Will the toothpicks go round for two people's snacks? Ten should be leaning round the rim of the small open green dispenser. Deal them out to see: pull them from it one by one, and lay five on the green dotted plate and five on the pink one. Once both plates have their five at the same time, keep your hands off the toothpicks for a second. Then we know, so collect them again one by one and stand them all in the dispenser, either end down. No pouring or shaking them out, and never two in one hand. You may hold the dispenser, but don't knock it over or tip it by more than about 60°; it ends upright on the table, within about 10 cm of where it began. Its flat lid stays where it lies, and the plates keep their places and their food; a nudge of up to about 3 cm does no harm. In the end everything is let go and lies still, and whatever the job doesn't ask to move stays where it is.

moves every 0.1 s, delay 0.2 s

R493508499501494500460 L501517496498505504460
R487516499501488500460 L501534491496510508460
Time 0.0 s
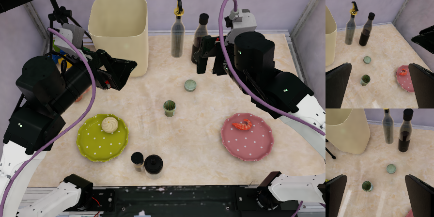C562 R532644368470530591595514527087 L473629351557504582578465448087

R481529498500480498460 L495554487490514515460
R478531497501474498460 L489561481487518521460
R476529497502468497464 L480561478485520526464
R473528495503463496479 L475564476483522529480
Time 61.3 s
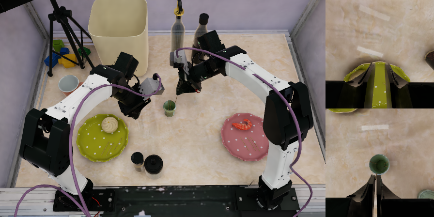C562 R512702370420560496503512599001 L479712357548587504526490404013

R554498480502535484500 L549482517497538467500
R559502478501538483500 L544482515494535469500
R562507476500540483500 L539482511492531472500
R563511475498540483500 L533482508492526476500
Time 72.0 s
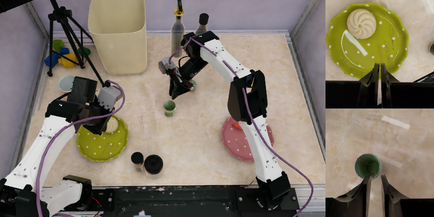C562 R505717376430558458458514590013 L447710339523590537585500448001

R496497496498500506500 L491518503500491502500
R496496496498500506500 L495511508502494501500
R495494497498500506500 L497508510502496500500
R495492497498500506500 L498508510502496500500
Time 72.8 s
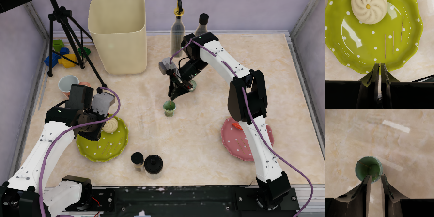C562 R504718375428554456457516589013 L443716336517592536590500456001

R500493503 L500503505
R501494503 L500501503
R501495502
R500495502
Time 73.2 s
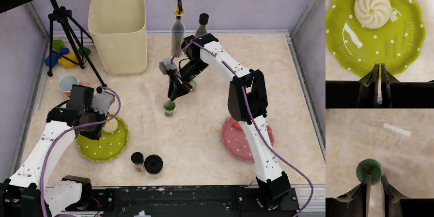C562 R504718375427552456457515589013 L443717338516591538591501459001

R500495501
R500496501
R500497501
hold
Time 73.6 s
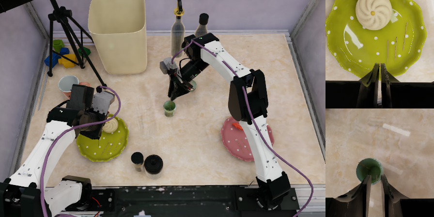C562 R504717375427552457457514589013 L443717339516591538591501459001

hold
hold
hold
hold
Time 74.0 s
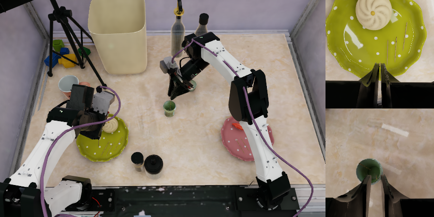C562 R504716376426552457457513589013 L443717338516591538591501459001

R501502500
R501502500
R501502500
R500502500
R501502499
R501503499
R501503499
R501503499
R501505498 L498506498494500503500
R502506498499500498500 L496512496489499507500
R502509497498500498500 L495518495480499511500
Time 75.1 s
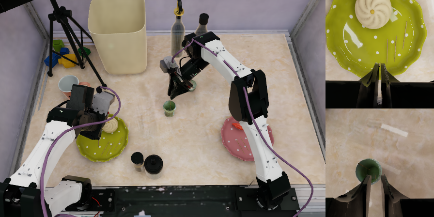C562 R504716376426552457457512590013 L442717338516592537591501459001

R502511497497500498500 L496517497475499514500
R502513497497500498500 L500515506476499513500
R502515497496500497500 L502517511477499513500
R502517496496500497500 L505521514487499508500
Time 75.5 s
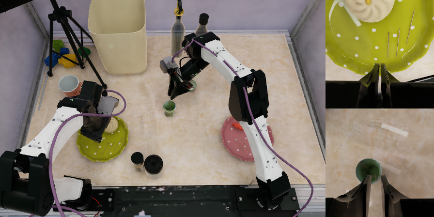C562 R504716376426553457457513590013 L441725336505599512591500458001

R502519496495500497500 L507523517495500504500
R502519496495500497500 L505522512
R502520496495500497500 L504520508501500501500
R502520496495500497500 L502515504500500501514
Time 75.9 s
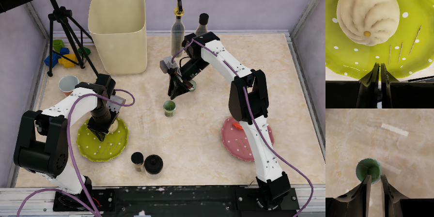C562 R504716376427553457457513589013 L443731340499600498591500458001

R502520496495500497500 L502511502500500501508
R502519496495500497500 L501507500500500501507
R502519496495500497500 L501503500
R502519496496500497500
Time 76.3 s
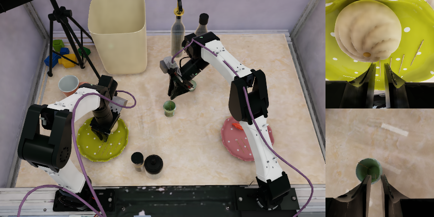C562 R504716376427553457457513589013 L443734341499600499591501458008

R502515497497500498500
R501507499
R499499502
R499497502
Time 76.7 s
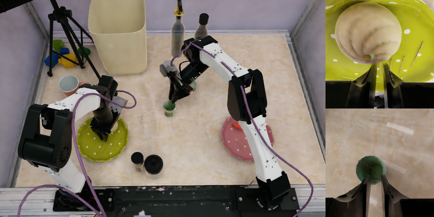C562 R505722374428553455458518589013 L443734341498600499591501458008

R499497502
R499497501
R499497501
R499497501
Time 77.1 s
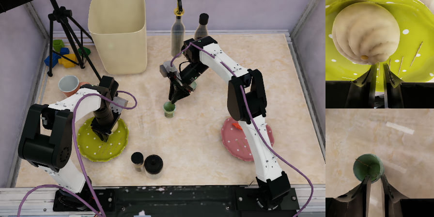C562 R505722375428553455457517589013 L444735341498600499591501458008

R499497501
R499497501
R499497501
R499497500
R500498500
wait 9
R500498500500500500487
R500498500500500500487
R500499500500500500493
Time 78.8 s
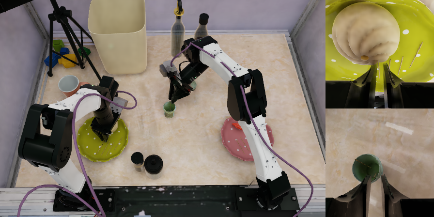C562 R505721375428553455457517589008 L444735341498600499591501458007

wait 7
R499492501502500501500
R499485502503500502500
R499473494501500501500 L504485499501499499500
R500461485499500499500 L507469498
R500451486 L520457507508499496500
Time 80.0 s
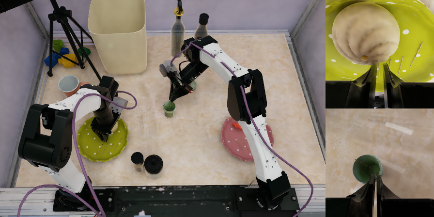C562 R504721375428553456457516589001 L444735341498600499591501458007

R501444490499501499500 L531447521517499493500
R499450498502504500500 L545447532526499489506
R500462499503506499500 L552450536529500487506
R507476497503513496500 L559454539532500485505
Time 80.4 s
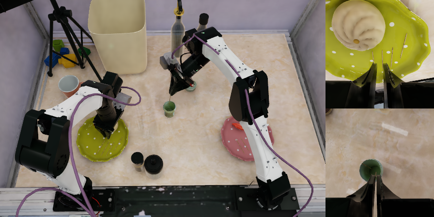C562 R504706376426554460459511590001 L451724343502600509590502456009

R512482498505518495500 L565453545536501483500
R522487495506525492500 L571452550540501480500
R526486498509529491500 L575449553542502477500
R533493496509534489500 L575453552542502476500
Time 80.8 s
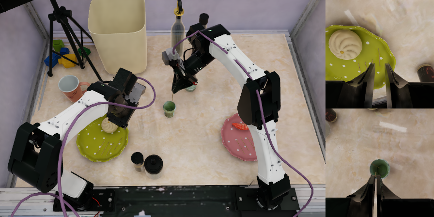C562 R508701371425557468471514595001 L468716350514594532587504451013

R539500496507539487500 L572460548540502475500
R546509493505543485500 L565469541536502477500
R549512491503545484500 L561472537534502477500
R552516489502546483500 L553476533529502480500
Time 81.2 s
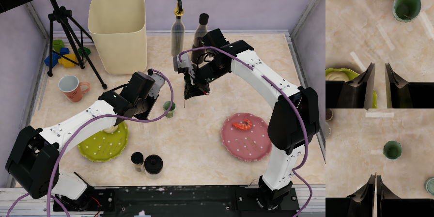C562 R520698362427568493502512599001 L488711359532575558584506446013

R554518487500547483500 L547482528524502483500
R554520486499547483500 L535483523519501486500
R554522484497546483500 L527483519515500488500
R551522485497544484500 L517489515512500491500
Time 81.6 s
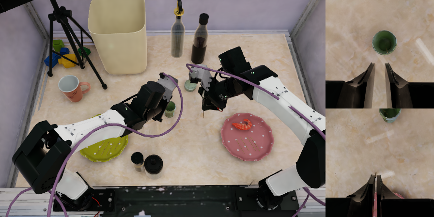C562 R536701353442579519542509590001 L500713364542560568582507443013

R549522486496542485500 L512496512509500493500
R544526486495538487500 L507503509507500495500
R541529485494534489500 L505505508505500496500
R537533486494529491500 L505498508505500496500
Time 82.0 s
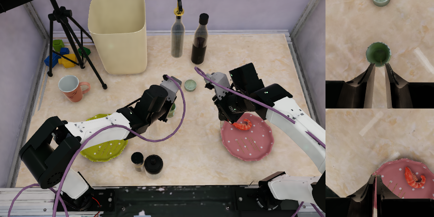C562 R549705347463586535573504568001 L503716365544556570582506443013

R533534487495525492500 L505491508506500496500
R526529491496519493500 L506486509506500496500
R520524495497513494500 L505486508506500496500
R512515501500509496500 L505486508506500496500
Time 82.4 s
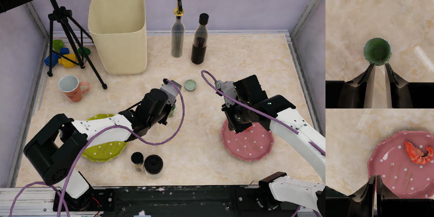C562 R558713341477591535586503550001 L503719365544556570582506443013

R509511504501506497500 L505486508505500496500
R506508505502504497500 L505486508505500496500
R505506506502504497500 L505486508505500496500
R505506506502504497500 L505487507505500497500
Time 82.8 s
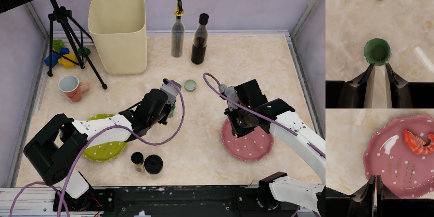C562 R560716339479592533588503547001 L503719365544556570582506443013

R505506506502503498500 L504488506504500497500
R504506505502502498500 L502491505503499498500
R503505503 L501493504
R501503503 L500495503
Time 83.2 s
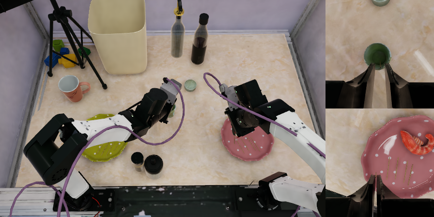C562 R561716340481592535589501545001 L504717366546553572582506443013

R500501502 L500496502
L500496501
L501496501
R500501498 L501497501
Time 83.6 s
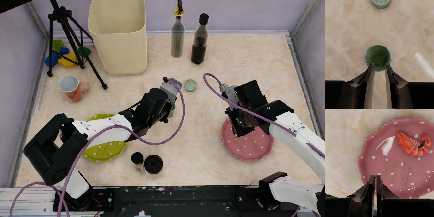C562 R561717341482591537590500544001 L504717366545552573583506444013

R500501499 L501497501
L501497501
L501497501
L501497500
L500498500
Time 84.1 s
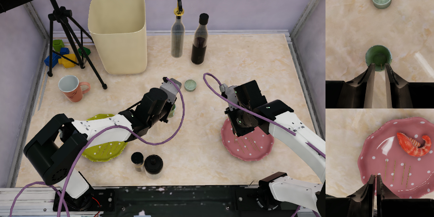C562 R561717341483592536590500544001 L504716367545552573583506444013

hold
hold
hold
hold
hold
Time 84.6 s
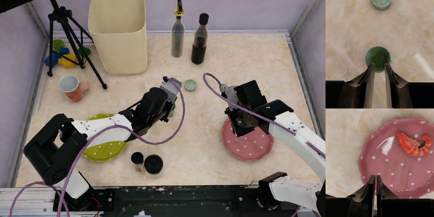C562 R561717341483592536590500544001 L504716367545551573583506444013

hold
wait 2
R502506496494500497500 L500503499
R503512492488501494500 L499505498499500501500
R504518491479501490500 L499507497
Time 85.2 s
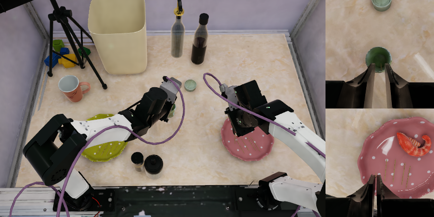C562 R561717341483592536590500544001 L504715367545551573583506444013

R503517492473500487500 L499510496498500502500
R499517500473500487500 L499512496498500503500
R498519504475500488500 L499515496497500503500
R496522508484501492500 L499517496497500503500
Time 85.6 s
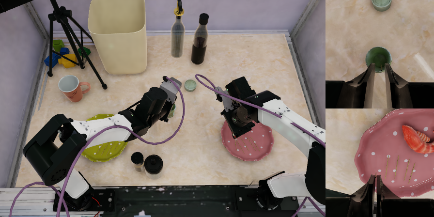C562 R561725340493599512590501544001 L504715367545551573583506444013

R495526511493501496500 L499518495496501504500
R496524506498500498500 L499519495496501504500
R498521503499501498500 L499520495496501504500
R499515500499501498514 L499519496496501504500
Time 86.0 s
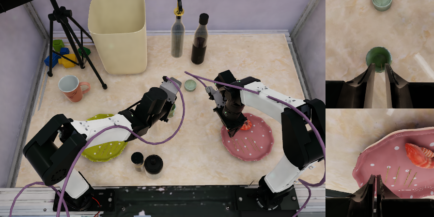C562 R560731343499600499590501544001 L504716367545551573583507444013

R500512498499501498510 L499518496497501503500
R502497494499501498509 L499517496497501503500
R504481491 L499516496497501503500
R503474492501500499500 L499517496497501503500
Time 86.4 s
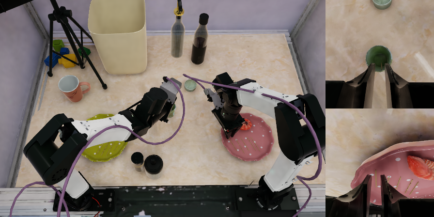C562 R560735344499600498590501544012 L504716367545552573583507444013

R503470493503500500500 L500515496497501503500
R501473497505500501500 L500511496
R501477498505500501500 L500505497
R501484498503500500500 L500502497
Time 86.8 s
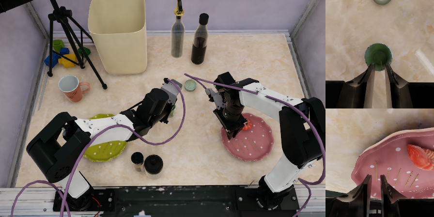C562 R561730342499600499590501544012 L504720366543555572583507444013

R501488498 L500502497
R501491498 L499502498
R501492498 L499502498
R500492498
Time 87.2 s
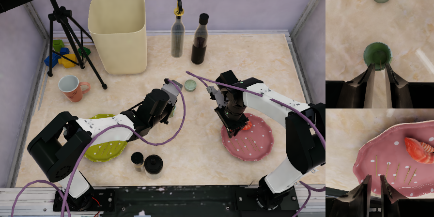C562 R561728342498600501590501544012 L504720366544555571582507444013

R500492498
R500492499
R499493500
R498495501
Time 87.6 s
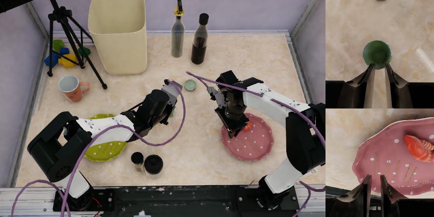C562 R561727341499600501590501544012 L503721366543555571582508444013

R498498500
hold
hold
hold
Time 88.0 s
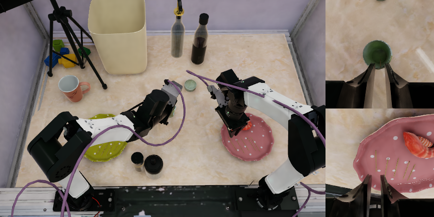C562 R561725341499600502590500544012 L503721366543555571582508444013

hold
L500499500500500500487
L500499500500500500487
L500499500500500500493
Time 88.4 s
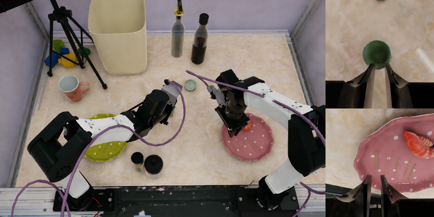C562 R561725341499600502590500543012 L503721366543555571582508444008

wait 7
L500492501502500498500
L501485501503500497500
L499478501501500499500
L497473501499500501500
